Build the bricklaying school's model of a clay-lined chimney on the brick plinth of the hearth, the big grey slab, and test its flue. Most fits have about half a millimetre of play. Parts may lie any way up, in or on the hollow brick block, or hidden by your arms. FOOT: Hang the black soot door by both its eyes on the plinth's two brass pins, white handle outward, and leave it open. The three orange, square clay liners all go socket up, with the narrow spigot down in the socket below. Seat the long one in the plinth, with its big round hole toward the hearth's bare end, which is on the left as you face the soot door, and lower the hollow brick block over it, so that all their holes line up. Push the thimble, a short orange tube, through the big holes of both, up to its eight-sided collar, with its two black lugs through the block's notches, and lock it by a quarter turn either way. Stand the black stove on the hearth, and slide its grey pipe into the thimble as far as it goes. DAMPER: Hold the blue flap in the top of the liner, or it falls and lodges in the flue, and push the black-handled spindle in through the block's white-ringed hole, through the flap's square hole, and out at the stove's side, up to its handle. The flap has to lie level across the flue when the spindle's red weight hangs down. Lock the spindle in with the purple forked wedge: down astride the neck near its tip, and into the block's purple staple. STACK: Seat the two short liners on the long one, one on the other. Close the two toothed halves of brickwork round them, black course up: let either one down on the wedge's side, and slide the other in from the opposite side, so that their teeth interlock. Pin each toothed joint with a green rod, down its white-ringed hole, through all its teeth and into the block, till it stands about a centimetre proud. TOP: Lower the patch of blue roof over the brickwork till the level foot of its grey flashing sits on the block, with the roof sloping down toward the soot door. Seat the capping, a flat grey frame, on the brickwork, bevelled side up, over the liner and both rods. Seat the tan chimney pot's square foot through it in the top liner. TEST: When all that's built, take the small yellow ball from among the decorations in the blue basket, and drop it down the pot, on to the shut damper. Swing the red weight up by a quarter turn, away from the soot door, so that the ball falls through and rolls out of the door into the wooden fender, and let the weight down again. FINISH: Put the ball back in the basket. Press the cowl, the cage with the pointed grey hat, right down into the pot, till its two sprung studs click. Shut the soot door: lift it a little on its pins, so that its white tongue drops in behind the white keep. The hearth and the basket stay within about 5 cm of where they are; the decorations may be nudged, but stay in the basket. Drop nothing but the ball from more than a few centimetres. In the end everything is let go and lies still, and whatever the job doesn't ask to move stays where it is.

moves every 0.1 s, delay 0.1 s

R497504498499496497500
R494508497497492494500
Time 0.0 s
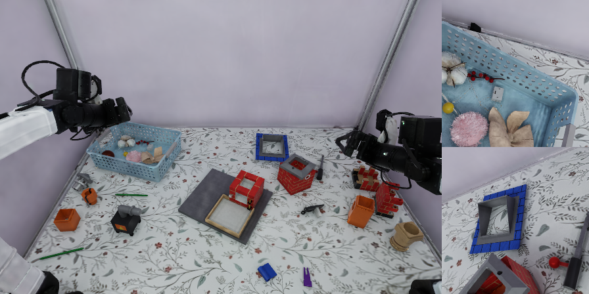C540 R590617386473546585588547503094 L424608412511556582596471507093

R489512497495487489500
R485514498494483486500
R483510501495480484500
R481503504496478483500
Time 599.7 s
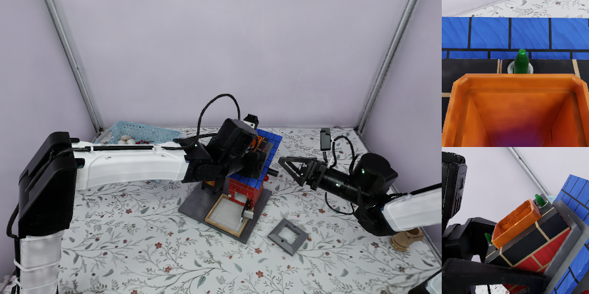C540 R540613368416493554539560570093 L521621382542549576587502451080

L499512499
L499512499
L499512499
L499512499
L500510499
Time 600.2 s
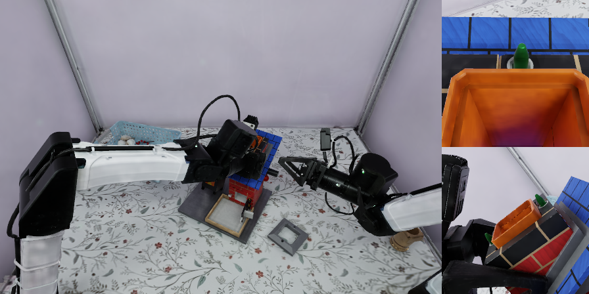C540 R540613368416493554539560570093 L521622382542550576587502451080

L500505500
L500504500
L500504500
L500503499
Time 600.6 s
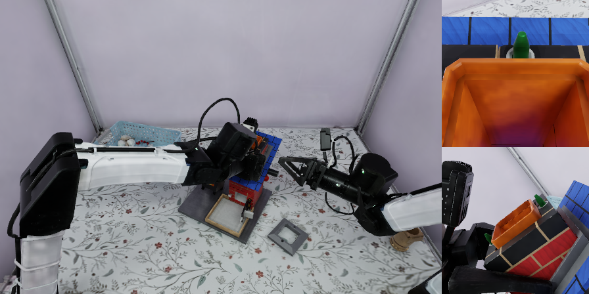C540 R540613368416493554539560570093 L521623382542549576587502451080

L499503500
L499503500
L498503501
L499503500
L499503500
L499503500
L499503500
L499503500
L499503499
R500507499497500497500 L500502500500500500514
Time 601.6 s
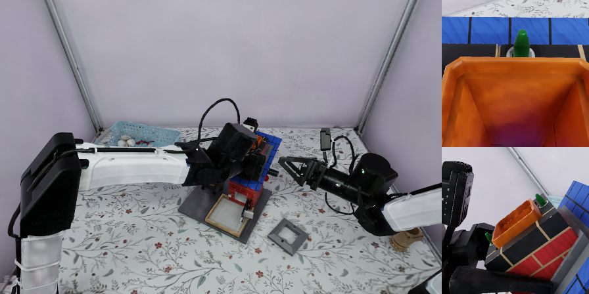C540 R540613368416493554539560570093 L521623382542549577587502451080

R500515498494500493500 L500500499500500500513
R502516494493499489500 L500499499500500500509
R504515491494499486500 L498500501
R506511487497498483500 L496499498
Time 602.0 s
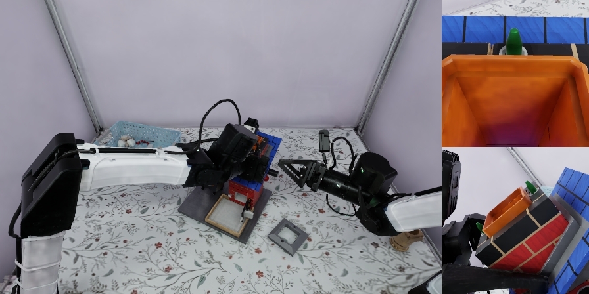C540 R540615367416499554542561566093 L522623381542549577587501451092

R508511485498498481500 L494498495499499501500
R510517483497498479500 L489495489
R511523482497498477500 L485492483499498502500
R511529481496498475500 L482483477499499502500
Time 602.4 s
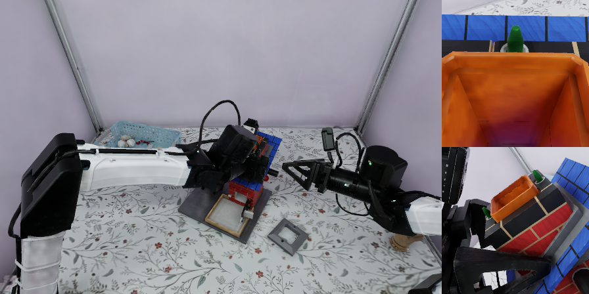C540 R543614363416510554550554567093 L521624381541548577588502452092

R511532480495497474500 L481473474501500501500
R513534480495498473500 L484461475505502498500
R516535479496498472500 L486449479510503494500
R517536478497499471500 L489444485514504492500
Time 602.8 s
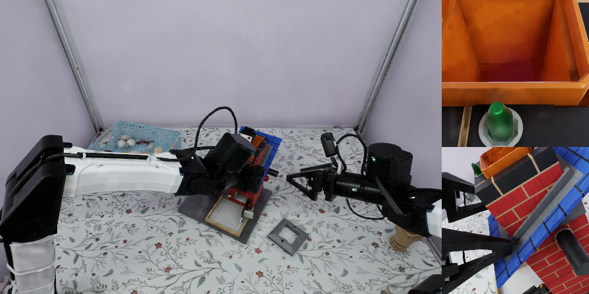C540 R546618358420528553560544567093 L517625373540552575587504451092

R517536477497499470500 L492444490517505492500
R516536478497499470500 L494447492519505493500
R518537479498499470500 L495449493520506494500
R518538480498500470500 L494450492521506494500
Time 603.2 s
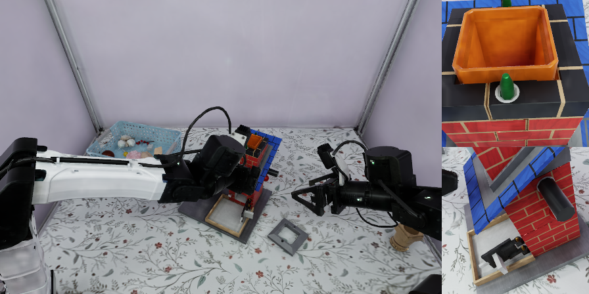C540 R550625352429548552568529567093 L515619369545544578585506447092

R518539481499500471500 L494448492522506494500
R514537483501499474500 L494448492523505495500
R511537486502499477500 L495447492524505496500
R506541487502498481500 L495450490526505497500
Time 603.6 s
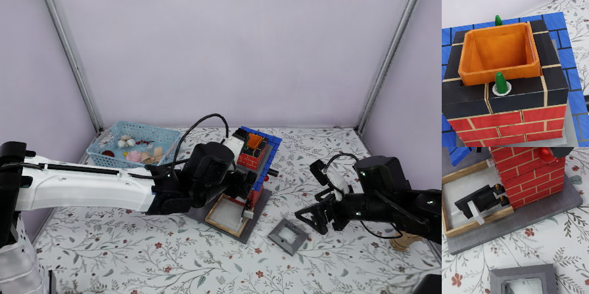C540 R553633346441563551572513568093 L513615367550533580581514444092

R503549487501498484500 L494453490527505499500
R503556488498498486500 L495457489527504500500
R502553492497498489500 L497459489528503501500
R501534498499498493500 L497460492522502499500
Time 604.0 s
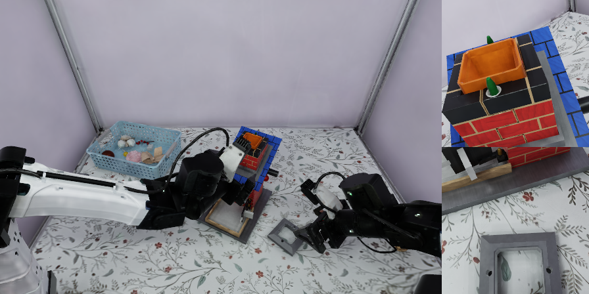C540 R553646341450572548571503570093 L513614363553520582577529443092

R501524500500499495500 L498467492521502500500
R501519499500499496500 L500476492521501502500
R501518498499499496500 L501486492518501503500
R503517496499498496500 L503492493514501504500
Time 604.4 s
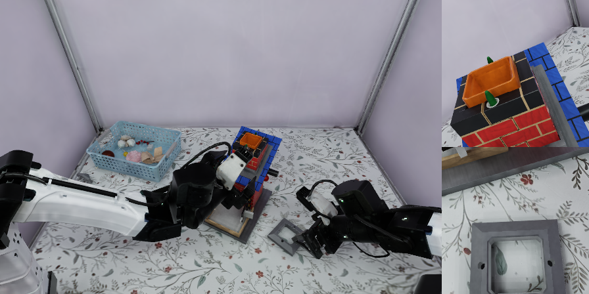C540 R553651341453574547571501570093 L513612361555509583573542446092

R503514496499498497500 L503494495511501503500
R502512496500498497500 L501491497509500502500
R502512496499499497500 L500489498508500500500
R502512496 L501490498506500500500
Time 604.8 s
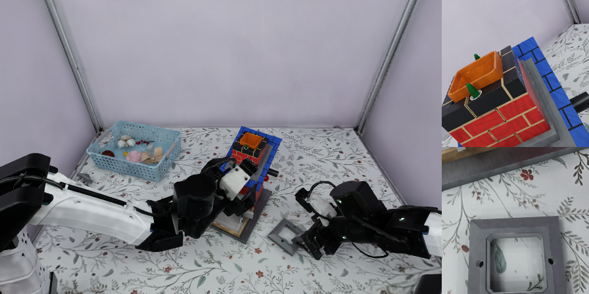C540 R553652341453575547571501570093 L514616359556507583570550449092

R503511497 L501491498505500500500
R502507498 L501493498504501500500
R501502500 L501494497503501501500
L500492498503501500500
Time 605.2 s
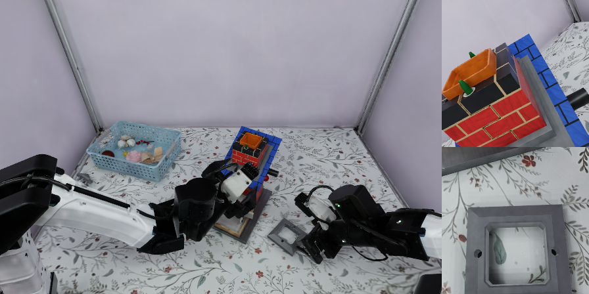C540 R554655340455577545571500571093 L514617359556506583569552450092

L501490498503501500500
L501489498503501499500
L501489498503501499500
L501489498503501499500
L501489499503501499500
L500489499503501499500
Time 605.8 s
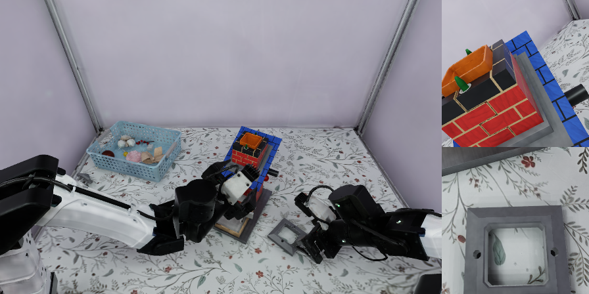C540 R554655340455577546570499571093 L514618359556507583568553450092

L500490499
L500490499
L500492499
L500493499
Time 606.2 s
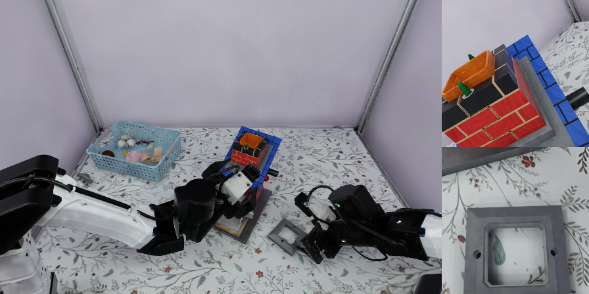C540 R554655340455577546570499571093 L514617359556505583568554450092

L500493499
L500494499
L499494499
L500496500
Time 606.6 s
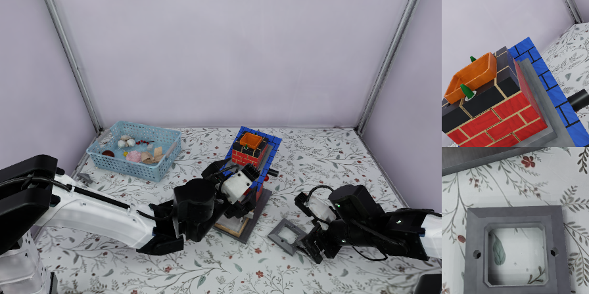C540 R554655340455577546570499571093 L514616359556505583568554451092

L500498500
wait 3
R495498504502499503500
R490495509504499505500
R487500512505499505500
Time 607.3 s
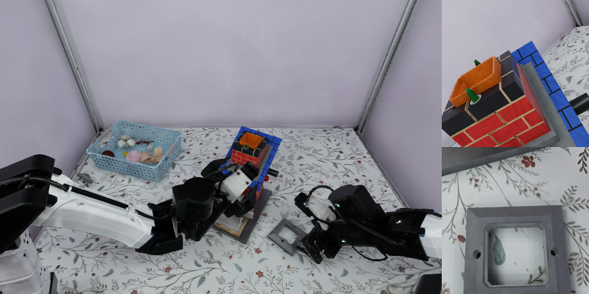C540 R554655340455576546570499571093 L514615359556504583569553451092

R485504513504499505500
R485509513503499504500
R487511513503499504500
R489507510503499504500
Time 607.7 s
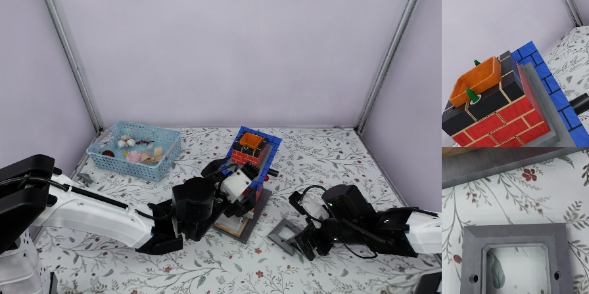C540 R550658344454575547570499571093 L514615359556504583569553451092

R492506507502499503500
R494507504501499502500
R496509503
R497510502
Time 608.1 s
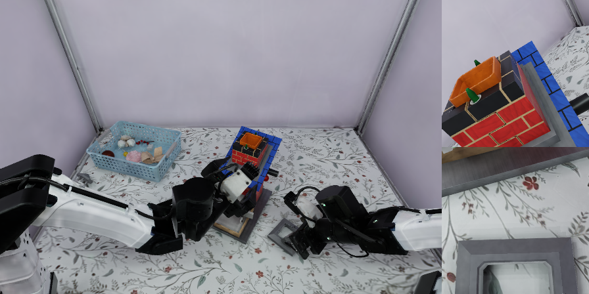C540 R548661346453575547570499571093 L514615359556504583569553451092

R497506501
R499507500500499501500
R500509498499499500500
R502511497498499499500
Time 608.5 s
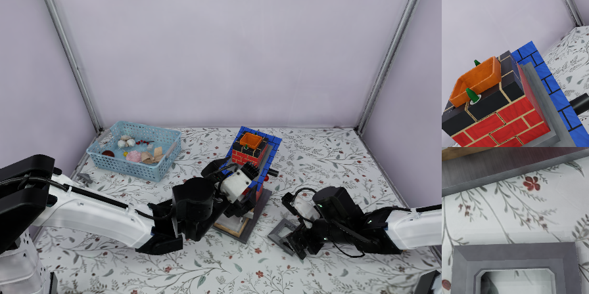C540 R547662347453575547570499571093 L514615359556504583569553451092

R502509497
R501505498
R501502498
R501502498
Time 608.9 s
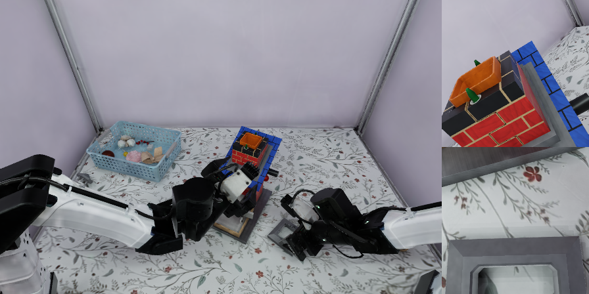C540 R548664347454576546570499571093 L514615359556504583569553451092

R501502498
R501502498
R501502498
R501502498
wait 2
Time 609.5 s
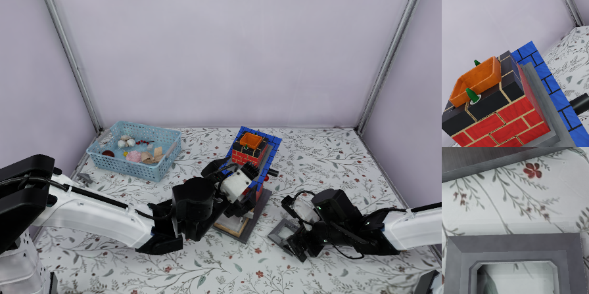C540 R548665346454576546570500571093 L514615359556504583569553451092

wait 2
R499499501
R498499502501500501500
R497500503
R496502504
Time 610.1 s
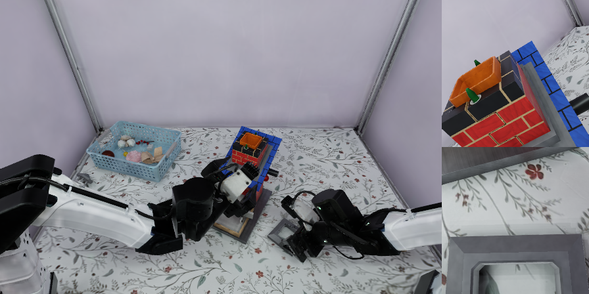C540 R548665346453575546570500572093 L514615359556504583569553451092

R496505504
R496505504
R495504505
R495503505
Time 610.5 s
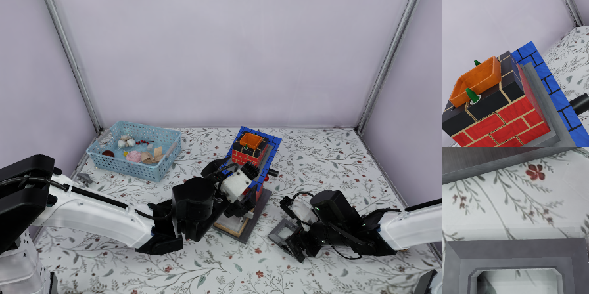C540 R547666347453576546570500572093 L514615359556504583569553451092

R495503505500500500500
R496503504
R496501504
R496498504
